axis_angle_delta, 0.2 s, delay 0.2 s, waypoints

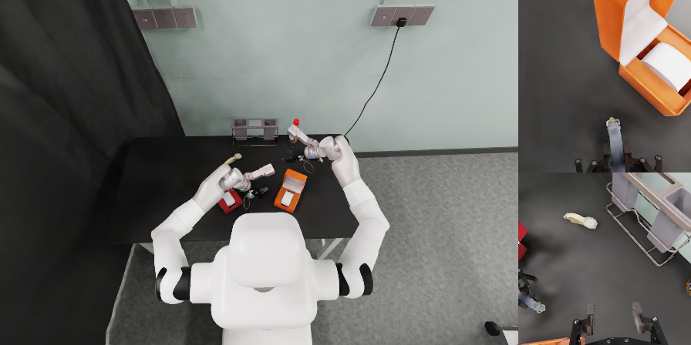R 594 -142 158, 37 58 -72, 84 -54 0, 48. L 467 -9 42, 19 -48 -86, -93 -37 0, 15. Camera -111 23 1227, 50 -2 -87, -3 -100 1

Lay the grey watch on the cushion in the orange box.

right position: 1.0 -0.9 0.3; rotation: -0.53 0.18 0.83 0.4; gripper: 4.9
left position: -2.3 -5.1 3.4; rotation: -0.06 0.00 1.00 15.6; gripper: 0.0
